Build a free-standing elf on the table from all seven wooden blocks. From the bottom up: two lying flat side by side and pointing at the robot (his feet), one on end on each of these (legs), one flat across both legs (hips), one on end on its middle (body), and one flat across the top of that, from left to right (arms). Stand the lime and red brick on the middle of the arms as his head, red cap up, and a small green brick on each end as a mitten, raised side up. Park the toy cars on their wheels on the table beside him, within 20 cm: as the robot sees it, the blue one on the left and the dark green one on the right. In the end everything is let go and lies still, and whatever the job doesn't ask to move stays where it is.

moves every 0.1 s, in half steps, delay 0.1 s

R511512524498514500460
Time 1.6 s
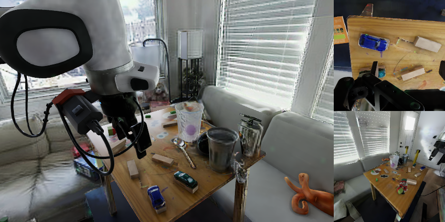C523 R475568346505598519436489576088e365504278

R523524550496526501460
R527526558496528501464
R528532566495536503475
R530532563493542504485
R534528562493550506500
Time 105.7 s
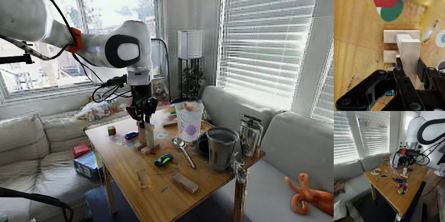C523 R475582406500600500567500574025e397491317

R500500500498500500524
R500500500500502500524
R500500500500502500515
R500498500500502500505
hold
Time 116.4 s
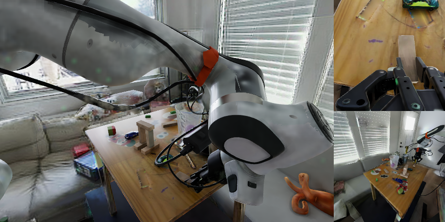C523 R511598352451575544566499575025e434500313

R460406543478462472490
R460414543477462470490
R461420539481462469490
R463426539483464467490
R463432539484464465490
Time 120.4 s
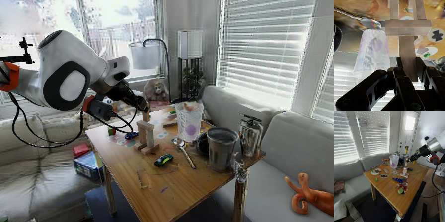C523 R477565405548572550427501569025e373498287

R489490496
R489492496
R491492496
R493496495
R495498497
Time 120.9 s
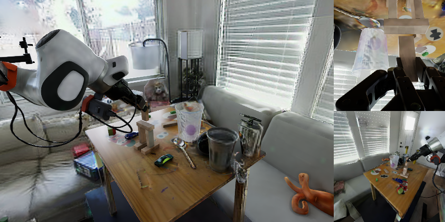C523 R476564405548571551427500568025e373498285

hold
hold
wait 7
R502506502
R502512502
R502518500
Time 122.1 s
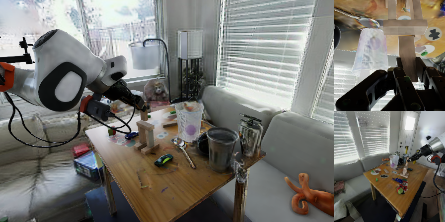C523 R475564405548571552427500568025e372499284

R500522500
R500522498
R500516500
R500510500
R502504500
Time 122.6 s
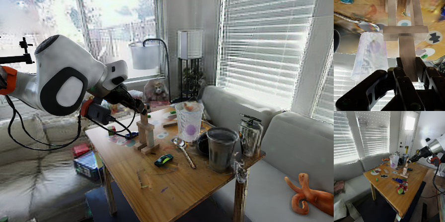C523 R475567405548571552426500568025e373499285

hold
hold
R502502502500500500525
R502502500500500500525
R502502500500500500525
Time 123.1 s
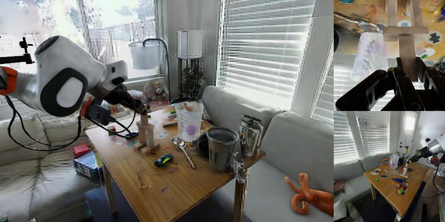C523 R475567405548571552426500568029e373498285

R502502500500500500516
R500502500500500500506
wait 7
R494490493
R486480484
R470458476
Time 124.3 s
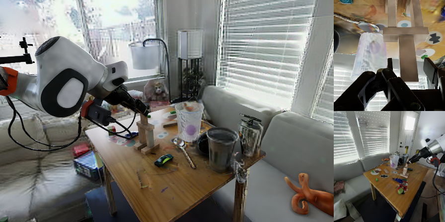C523 R475567405548571552426500568049e373499285

R453438469
R439432491
R428432519
R426438545
R445458540
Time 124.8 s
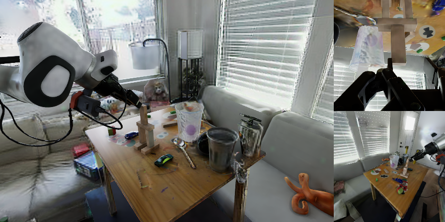C523 R468558404548569553426501567049e367503279

R467470556492508510500
R486478568487514515500
R496478589482518520500
R506484574485516516500
R523488581483516518500
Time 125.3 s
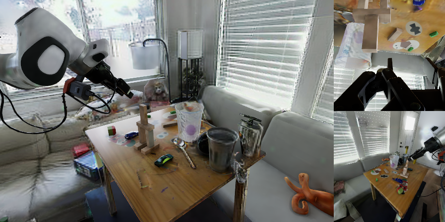C523 R461553414547573549428500569049e367501285

R536494582481518518500
R544492591480520521500
R539492576483516516500
R543494579485516516500
R550498579483518518500
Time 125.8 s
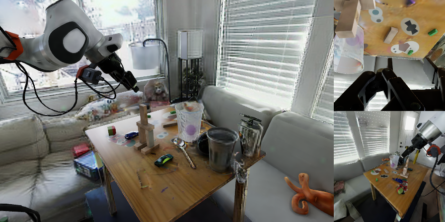C523 R465552428542581540432499574049e377494301

R555498584481520518500
R544496570485518516500
R550506571485518517500
R555516568483518518500
R562524571482520520500
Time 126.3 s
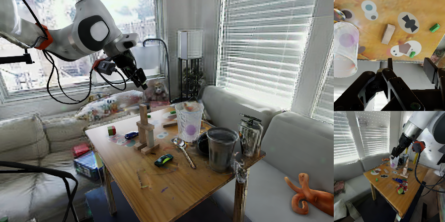C523 R473554439537588530438499579049e392492315

R551516559487516515500
R556530551487518517500
R558542543485518517500
R561552538484520520500
R547538531487518515500
